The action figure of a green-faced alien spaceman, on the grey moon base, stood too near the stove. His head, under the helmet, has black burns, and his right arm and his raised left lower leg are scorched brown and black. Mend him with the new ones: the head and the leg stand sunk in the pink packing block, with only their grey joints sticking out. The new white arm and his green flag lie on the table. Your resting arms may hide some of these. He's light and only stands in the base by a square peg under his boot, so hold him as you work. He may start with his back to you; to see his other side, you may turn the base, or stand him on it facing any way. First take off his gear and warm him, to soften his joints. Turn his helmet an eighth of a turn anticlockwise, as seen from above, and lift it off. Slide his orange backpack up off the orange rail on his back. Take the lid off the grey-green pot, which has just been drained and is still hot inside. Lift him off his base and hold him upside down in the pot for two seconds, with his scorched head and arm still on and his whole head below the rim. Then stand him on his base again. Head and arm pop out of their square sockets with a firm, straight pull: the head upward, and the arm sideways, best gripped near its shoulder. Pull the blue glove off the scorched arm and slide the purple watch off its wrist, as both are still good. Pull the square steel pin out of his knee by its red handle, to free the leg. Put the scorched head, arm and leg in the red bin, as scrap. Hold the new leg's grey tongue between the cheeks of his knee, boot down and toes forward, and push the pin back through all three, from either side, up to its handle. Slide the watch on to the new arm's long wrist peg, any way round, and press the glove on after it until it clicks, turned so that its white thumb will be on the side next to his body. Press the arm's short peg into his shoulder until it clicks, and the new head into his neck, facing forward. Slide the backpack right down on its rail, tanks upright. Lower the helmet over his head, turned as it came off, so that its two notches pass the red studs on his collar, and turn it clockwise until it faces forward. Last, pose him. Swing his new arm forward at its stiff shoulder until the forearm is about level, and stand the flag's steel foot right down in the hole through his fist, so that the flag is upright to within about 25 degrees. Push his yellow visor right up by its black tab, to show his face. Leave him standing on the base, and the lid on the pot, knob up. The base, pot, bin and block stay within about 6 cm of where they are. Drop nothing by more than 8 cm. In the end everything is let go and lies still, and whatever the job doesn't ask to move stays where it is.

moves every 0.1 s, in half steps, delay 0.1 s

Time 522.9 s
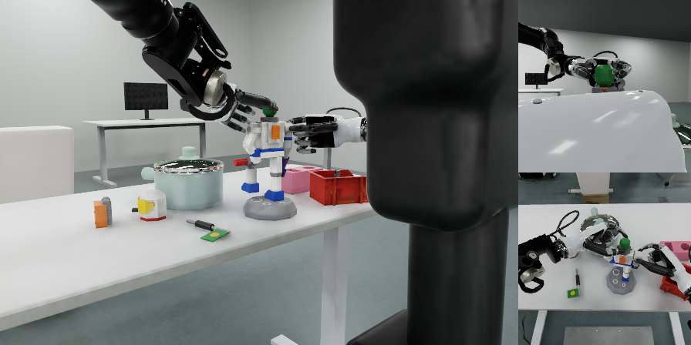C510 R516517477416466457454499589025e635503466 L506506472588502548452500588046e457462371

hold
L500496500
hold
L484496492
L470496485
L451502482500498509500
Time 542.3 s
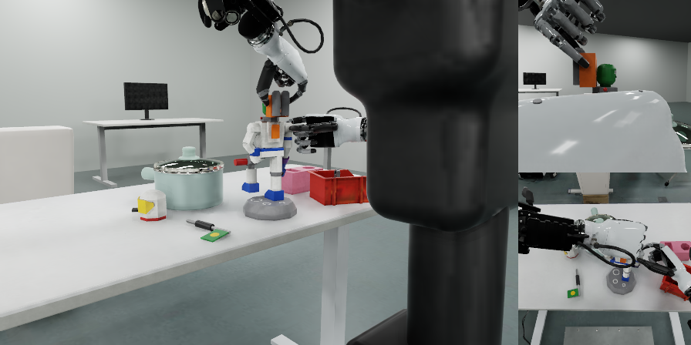C510 R516517478416466457455499589025e635503466 L510503468488591541590493542043e474423383

R499500493 L499494497
R500500496 L498494499
L499496502
hold
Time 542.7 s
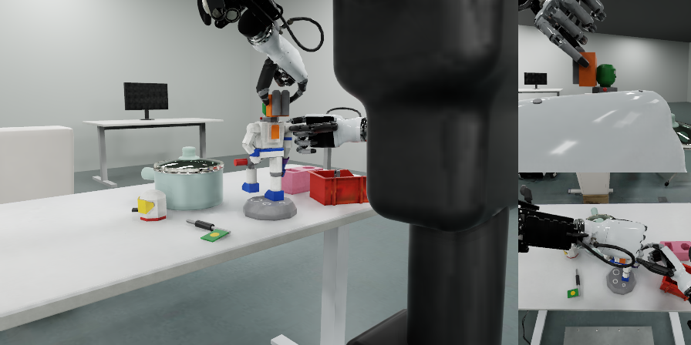C510 R516517478416466457454499589025e635503466 L510503467488591539590494542043e474423382

hold
L499506502
L499514502
L500522500
L498526499
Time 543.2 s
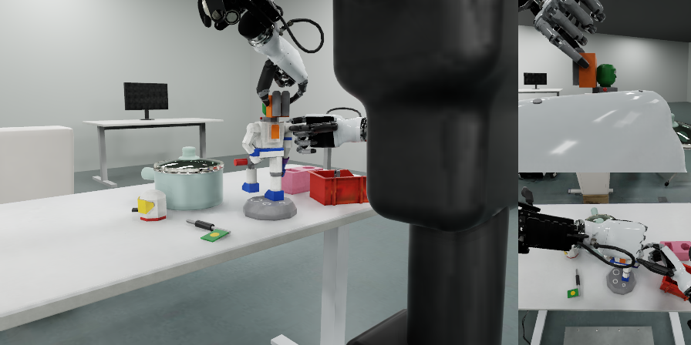C510 R516517478416466457455499589025e635503466 L510503468489590541590492542044e474423383

R500502496 L498526495
R499502493 L497526492e491514504
R500500491 L497526492e491514504
R498500490 L496526491
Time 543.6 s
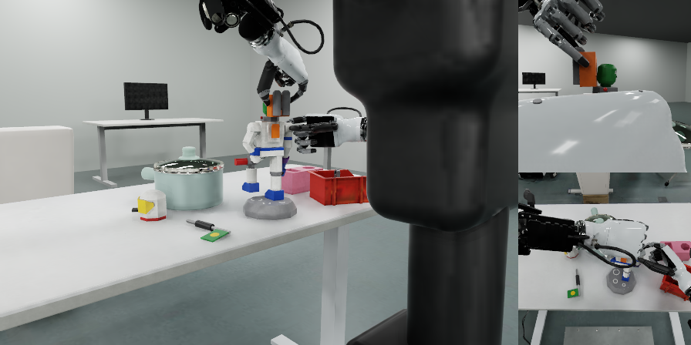C510 R516517479416467458455499590025e635503466 L511503469489590543590491542044e473424383

R498502490 L496526491
R498502490 L496526491
R498502490 L496526491
R498502490 L496526491
R498502490 L497526489
R498502490 L497526489
R498502490 L496526491
R498502490 L496526491
R498502490 L497526489
R498502490 L495526488493500501490
R498502490 L494526486490502502490
R498502490 L493526483488502501490
R498500490 L491526482488500501490
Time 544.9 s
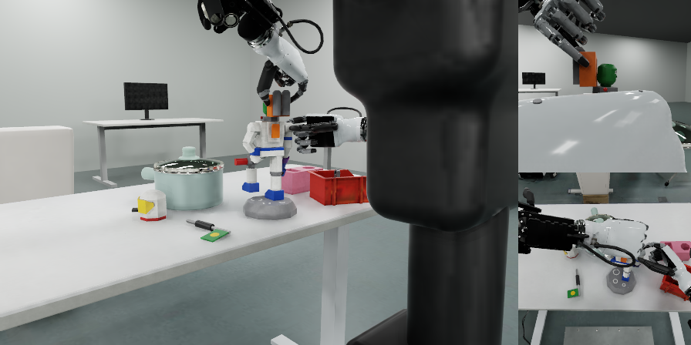C510 R516517479416467458455499589025e635503466 L511503469490590542591491541044e473425382

R499500493 L492526485490500502490
R498502495 L493526487492500503490
R500502496 L493526487492500503490
R500500496 L493526487492500503490
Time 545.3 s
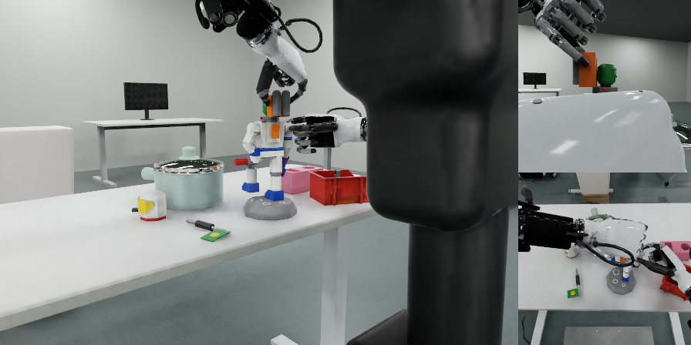C510 R516517478416467457455499589025e635503466 L510503468490591541591491541044e473425382

R498500495 L493526487492500503490
R498500495 L493526487492498503490
R500500496 L493526487492498503490
R500500496 L493526487492500503490
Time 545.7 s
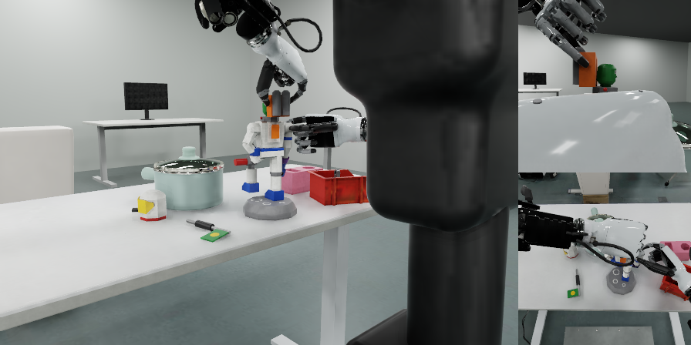C510 R516517478416466457455499589025e635503466 L510503468491591540591491541044e473425382

R500500496 L493526487492500503490
R500500496 L493526487494498504490
R500500496 L493526487494498504490
R500500496 L493526487492500503490
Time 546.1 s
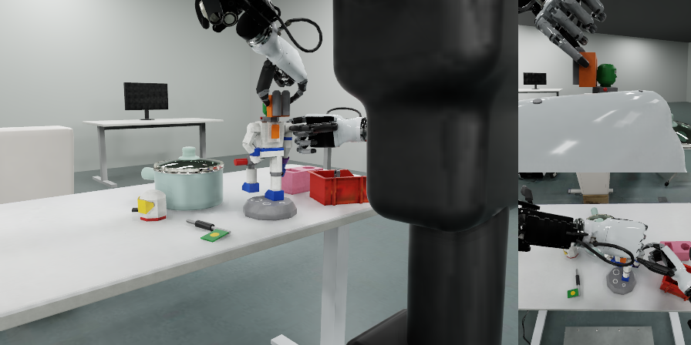C510 R516517478416466457455499589025e635503466 L510503468491591540591491541044e473425382

R500500496 L493526487492500503490
R500500496 L493526487492498503490
R500500496 L493526487492498503490
R500500496 L493526487494500504490
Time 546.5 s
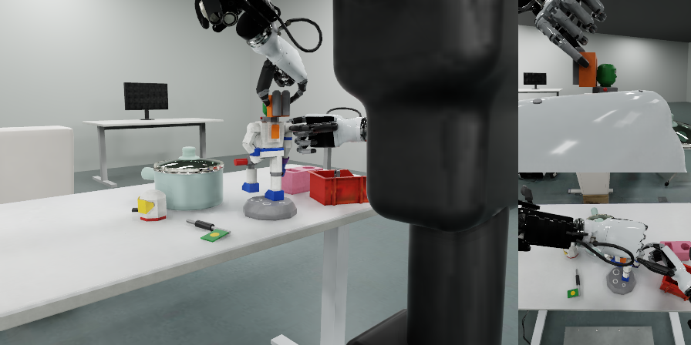C510 R516517478416466457455499589025e635503466 L510503468491591540591491541044e473425382

R500500496 L492528485494500504490
R500500496 L491530482495500502490
R500500496 L491538482495498502490
L492544485493498501490
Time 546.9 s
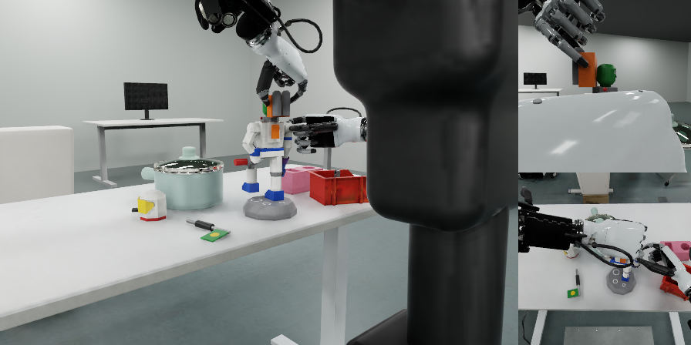C510 R516517478416466457455499589025e635503466 L510503468491590542591490540044e472425382

L491548487490498502490
L493554487490498502490e486530511
L493554487490500502490e486530511
L492554489490500502490
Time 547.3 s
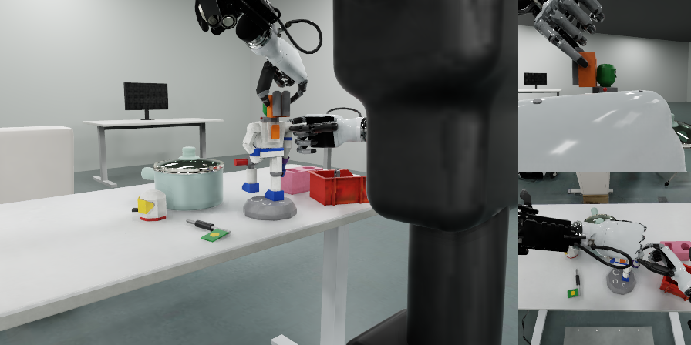C510 R516517478416466457455499589025e635503466 L510503468491590543591490540044e471426381

L492554489489500503490
L492554489489498503490
L492552489489498503490
L492552489491500504490
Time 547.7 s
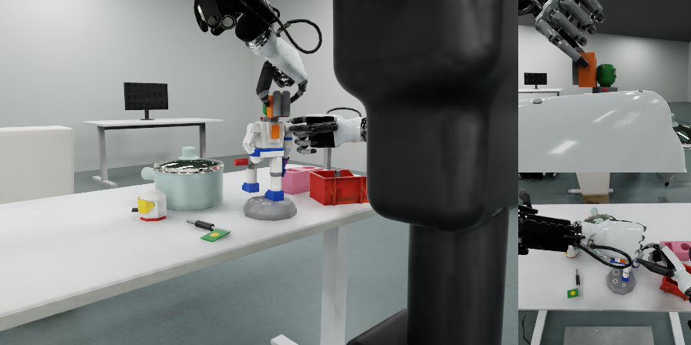C510 R516517478416467457454499589025e635503466 L510503468492590542591489541044e470426381

L492552489491500504490
L492552489489498503490
L492552489489498503490
L492552489489500503490
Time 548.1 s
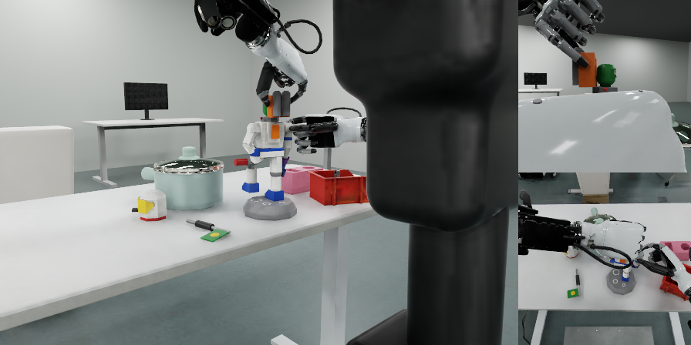C510 R516517478416467457455499589025e635503466 L510503468492590543591489540044e470427381

L492552489489500503490
L492552489491500504490
L492552489491500504490
L500500500500500500490
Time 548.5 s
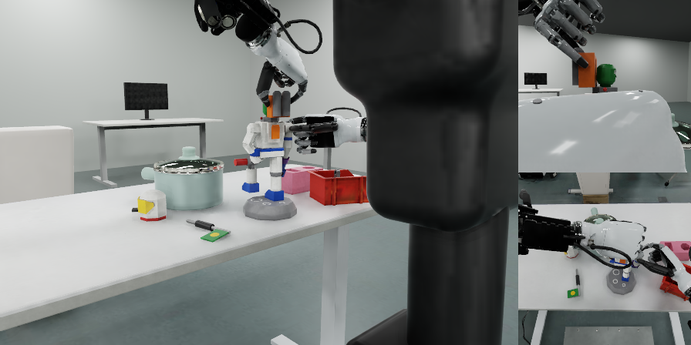C510 R516517478416467457455499589025e635503466 L511503468491590543591490540044e470426381

L500500500
L498494499
L499494497
L500496500
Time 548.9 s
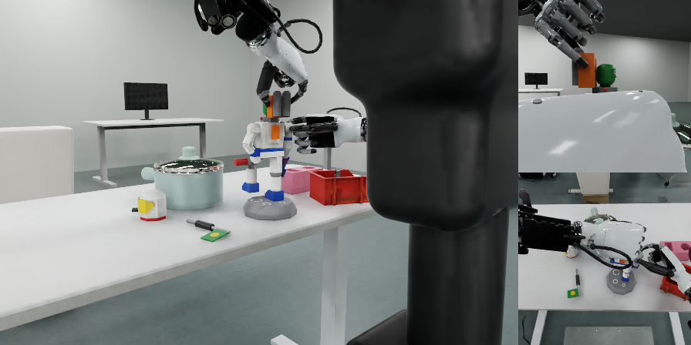C510 R516517477416467457454500589025e636503466 L511503467491591542591490540044e470426381

hold
hold
L499506502
L499514502
L498522499
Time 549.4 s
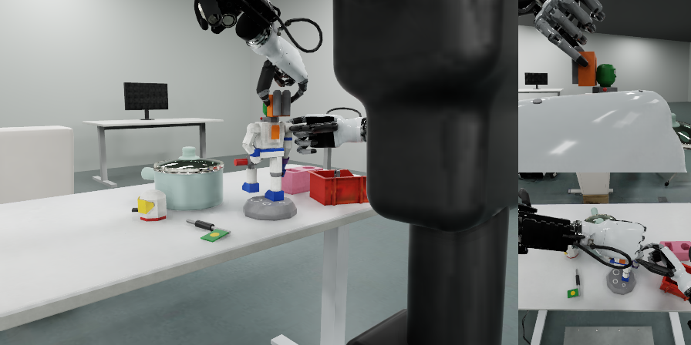C510 R516517477416467457454499589025e636503466 L511504467492590542591490540044e470426381

L498524499
L497524496
R499502497 L497524492
R498502495 L496524491
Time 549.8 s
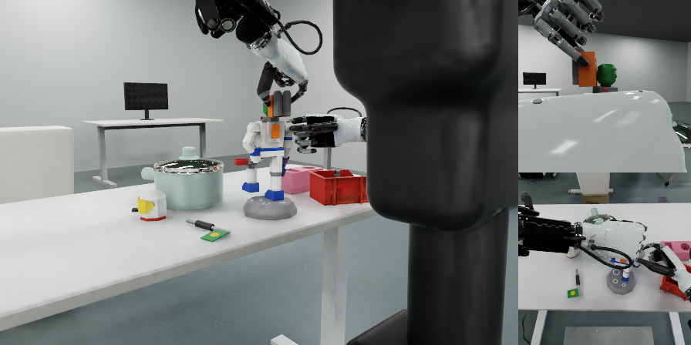C510 R516517478416467457455499589025e636503466 L511503469492589544591488540044e470427381

R498500495 L496524491
R498500495 L496524491
R498502495 L497526489
R498502495 L497524489
R498500495 L496524491
R499500493 L496524491
R498502495 L497526489
R498502495 L497524489
R498502495 L497524489
R499500493 L496524491
R499500493 L497518492496500503490
R498502495 L498510495
R498502495 L497500496497500501490
R498502495 L498490499500500500490
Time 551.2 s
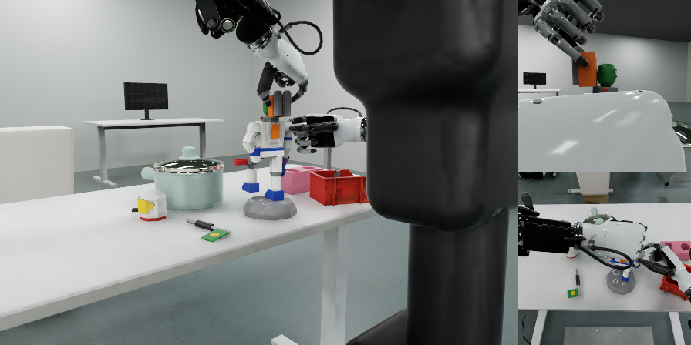C510 R516517478416466457455499589025e635503466 L511503468492589544591489540044e470427381

R500500496 L496488495496500500490
L494486490491500500490
L494490490493500501490
L496496491
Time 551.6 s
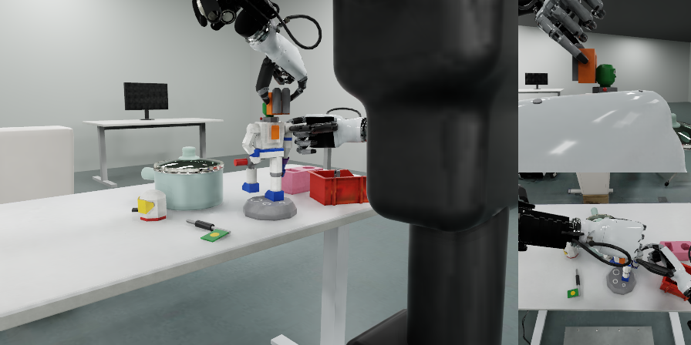C510 R516517477416466456454499589025e635503466 L510502467492591540591491540044e470425380

L499500493e489508490
L500502496e490510493
L502504496
L502506496
